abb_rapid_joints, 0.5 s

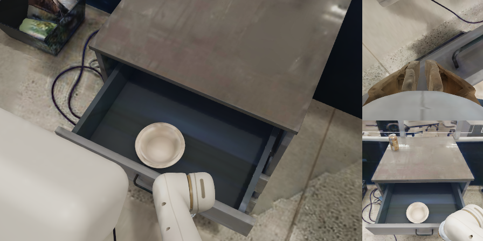R joints -57 17 82 112 -15 57 -118, 303 -119 -147, 10 14 -99, 51 85 17, 7. Camera 43 -254 917, 42 19 -89, 42 -91 0
MoveAbsJ [-57.3,17.5,82.3,112.3,-15.5,56.8,-118.2], vmax, fine, tool0;
g_MoveTo 6.7;

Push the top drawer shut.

MoveAbsJ [-52.1,21.3,79.1,108.1,-18.5,57.7,-115.3], vmax, fine, tool0;
g_MoveTo 6.3;
